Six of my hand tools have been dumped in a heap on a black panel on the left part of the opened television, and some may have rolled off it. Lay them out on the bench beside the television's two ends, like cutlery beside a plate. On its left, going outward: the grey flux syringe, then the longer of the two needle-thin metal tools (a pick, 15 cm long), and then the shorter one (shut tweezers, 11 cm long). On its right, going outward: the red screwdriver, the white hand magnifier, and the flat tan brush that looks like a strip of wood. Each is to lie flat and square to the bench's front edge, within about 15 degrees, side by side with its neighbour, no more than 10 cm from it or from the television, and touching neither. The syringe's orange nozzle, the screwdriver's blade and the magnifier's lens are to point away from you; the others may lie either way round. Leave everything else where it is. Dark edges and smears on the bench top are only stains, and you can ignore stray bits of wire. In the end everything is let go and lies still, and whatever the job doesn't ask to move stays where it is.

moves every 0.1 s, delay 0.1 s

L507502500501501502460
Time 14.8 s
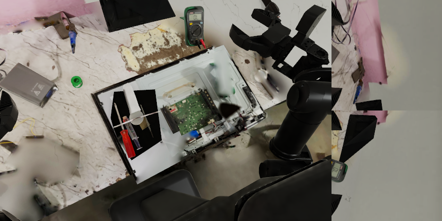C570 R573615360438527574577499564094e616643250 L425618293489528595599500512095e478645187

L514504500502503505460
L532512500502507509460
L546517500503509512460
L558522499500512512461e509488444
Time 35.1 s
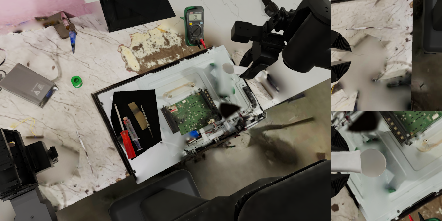C570 R600650335503600494519506598037e654574292 L453646257497600507410500456016e421569183

R558499519504537499490
R560499523505538499490
R567502525505543499490e507484491
R570512524504544500490e507496491
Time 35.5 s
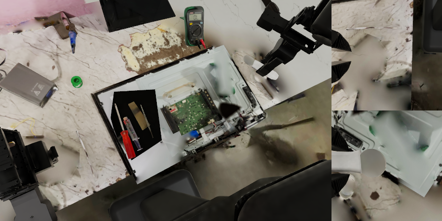C570 R620652341502600496559502581037e658569288 L453646257497600507410500456016e421569183

R563522522503539500490
R541531513502525500490
R522537506501513500490
R511534501500506500490
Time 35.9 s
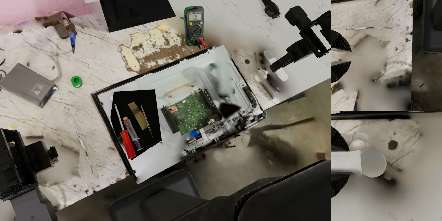C570 R640662349500600500589500546037e659569286 L453646257497600507410500456016e421569183

R504529499
R500519500
R501512500
R500505501
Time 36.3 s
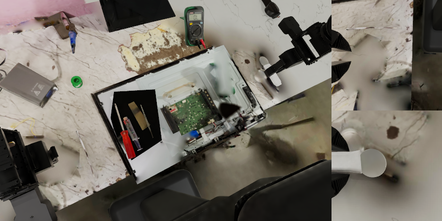C570 R642672348501600500590500543037e658572288 L453646257497600507410500456016e421569183

hold
hold
hold
R499499501500500500514 L508501503
R499498501500500500512 L516502507
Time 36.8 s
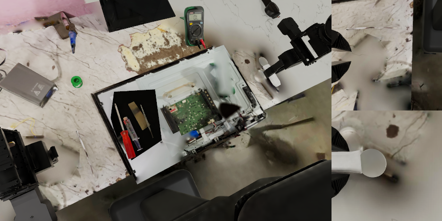C570 R642673349501600500590500543037e658572288 L453646257496600508410500456016e421568184

R500492500500500500510 L536504513498502499500
R500485500 L552507519497502499500
R499466502 L563508522497503499500
R499451503 L567508523497504499500
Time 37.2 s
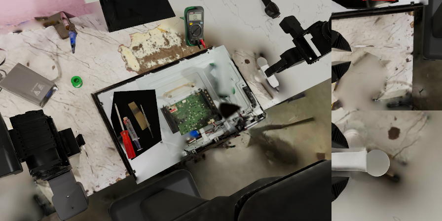C570 R643669348501600498590500543047e659571287 L468647265497600506410500456016e422565198

R497448506 L568508524497504499500e518506570
R497452504 L568509524497503498500e525514568
R499467503 L569511524497502497500
R501476501 L567512525498503499500
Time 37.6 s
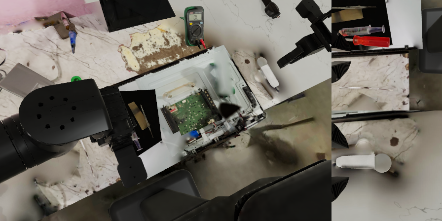C570 R642651349501600499590500543047e660566286 L495650276498600503408499460016e429566226

R501487501 L557514522498502499500
R500496500 L548516517498502499500e534520538
L529515510e521519522
L517514504
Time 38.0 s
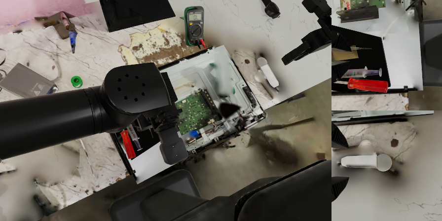C570 R642646349501600500590500543047e659562286 L516656285499600501407499463016e443570246

L506509502
L503504499
L501502499
L501502499
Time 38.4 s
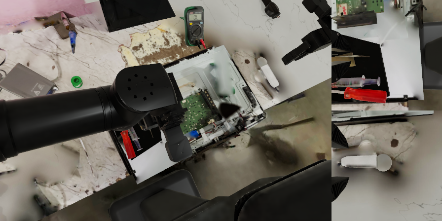C570 R642646349501600500590500543047e659562286 L519658286499600501407500463016e445573248

L501502499
L501502498
L501501499
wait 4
L499510501
L499519503
L498520500
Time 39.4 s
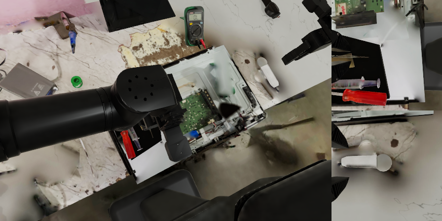C570 R642646349501600500590500543047e659562286 L519661287500600501407500463016e446574249

L499516499
L500509500
L500503500
hold
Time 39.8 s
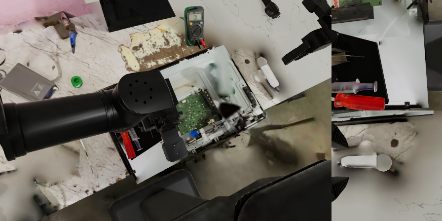C570 R642646349501600500590500543047e659562286 L519666287499600500407500463016e447577249

hold
hold
L500500500500500499483
L500499500500500499483
L499499500500499500490
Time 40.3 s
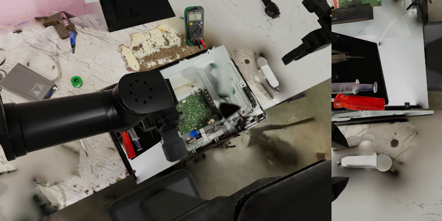C570 R642646349501600500590500543047e659562286 L519666287500600500407500463007e447577249

hold
hold
hold
L500493500
L500486500
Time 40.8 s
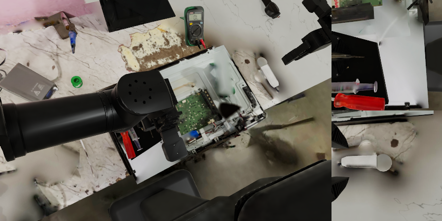C570 R642646349501600500590500543047e659562286 L519666286500600500407500462004e446576249

L489474495
L478465490
L460471481501498500496
L448481473
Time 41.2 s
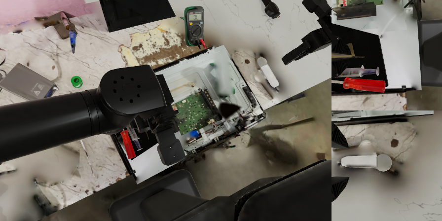C570 R642646349501600500590500543047e659562286 L512656283500600500408500462004e440572242

L441492468501498501497e460501439
L441497468501498501497e466506435
L443503467501497500497
L443506468
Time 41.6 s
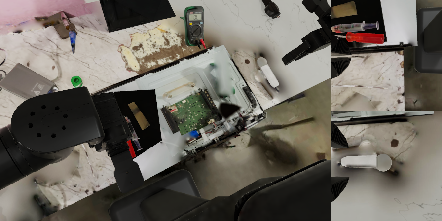C570 R642646349501600500590500543047e659562286 L488652270499600502409500459004e425571217

L449515470500498500497
L453523474500497501497
L467532482
L480537488
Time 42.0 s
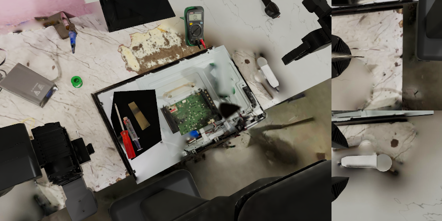C570 R642646349501600500590500543047e659562286 L468659259498600503410500457004e421574195

L492534492e501514496
L497529495e501514500
L501520498
L501512499
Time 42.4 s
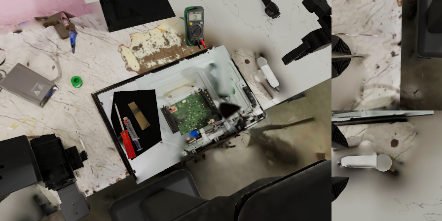C570 R642646349501600500590500543047e659562286 L464672256498600502410500456004e421578193

L501505500
L500502500
hold
hold
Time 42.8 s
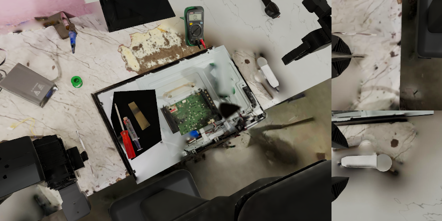C570 R642646349501600500590500543047e659562286 L464674256498600502410500456004e421579194

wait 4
R492501497500500500472 L500500500500500500514
R484501494500500500472 L500499500500500500512
R467502488500501500479 L500493500500500500509
R452503484500501500492 L501487499
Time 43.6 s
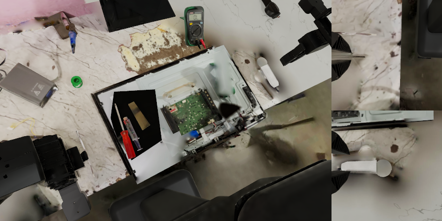C570 R637646347500600500590500543024e659562286 L465674256498600502410499456013e421579194

R442505479 L500471500
R439506476499501499500 L499457501
R438507475 L496447503
R437505476499501500500 L493444501
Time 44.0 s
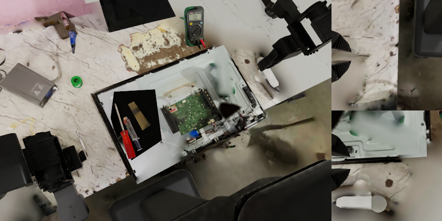C570 R612647339500600500591500541020e656561289 L465661255499600501410499456014e421576190

R436505474 L484459497
R437507473 L477474494
R436507473500500499500 L480488493
R436505474 L485495496
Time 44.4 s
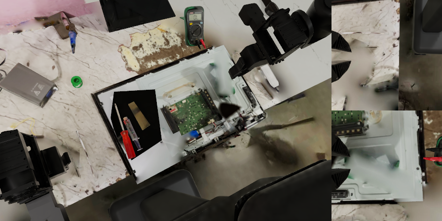C570 R585649329500600500592500539020e648555296 L459647252499600502410499457014e421573183

R436505474e461495525 L493498497
R436505475499500500500e457501525 L497498500
R435506474 L499498501
R435505475500500500500 L499498501
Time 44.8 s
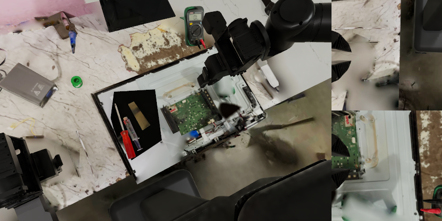C570 R558651319500600500593500538020e631553306 L456647251499600502410499456014e422573181

R435505475 L499498501
R435504475499501500500e449524517
R435505477e453540514
R432506474
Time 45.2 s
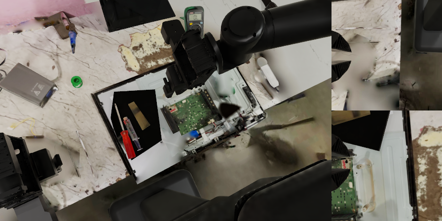C570 R531652309501600501593499537020e607556313 L456646252498600502410499456014e422573181

R432506474499501501500
R434507476
R445511480e452537493
R454513484499502500500e461539490
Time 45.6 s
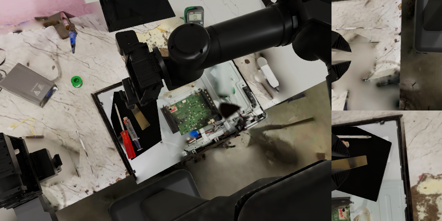C570 R505655299500600501593499537020e586568313 L456646252498600502410500456014e422573180

R472515489498503500500
R485513493
R495507501e498515498
R499503500e501512499
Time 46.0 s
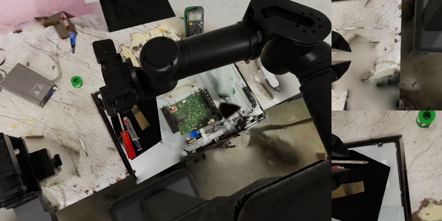C570 R494660295500600500594500535020e576578310 L456646252498600502410500456014e422573180

R500501498
hold
hold
R500511501
R499521502
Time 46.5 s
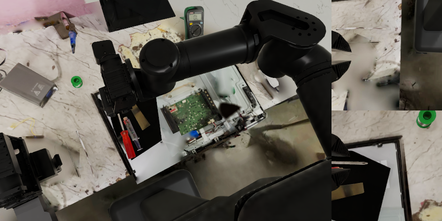C570 R494661295500600500594500535020e576581310 L456646252498600502410500456014e422573180

R500523500
R501519499e501521496
R501510499e503517497
R500504497
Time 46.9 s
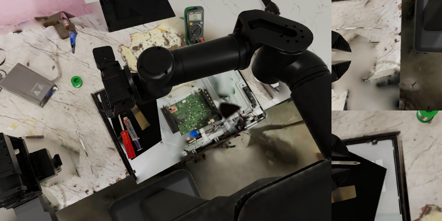C570 R494668296501600500594499535020e575586309 L456646252498600502410500456014e422573180

hold
hold
hold
R500500501500500500480
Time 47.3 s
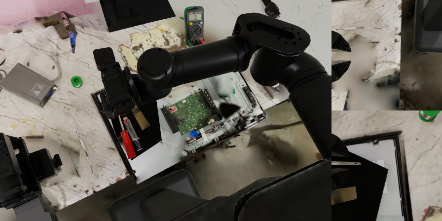C570 R494668295500600500594500535020e575588309 L456646252498600502410500456014e422573180

R500499501500500500479
R500499500500500500487
R500500500500500500495
R500500500500500500495
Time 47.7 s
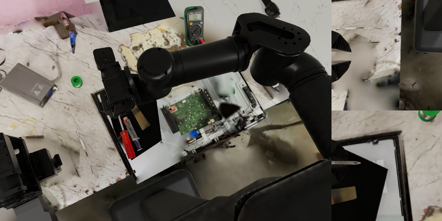C570 R494668296500600500594500535005e576587309 L456646252498600502410500456014e422573180

R500500500500500500495
R500492500
R500485500
R508470505
R518459509
R538466520e545487512
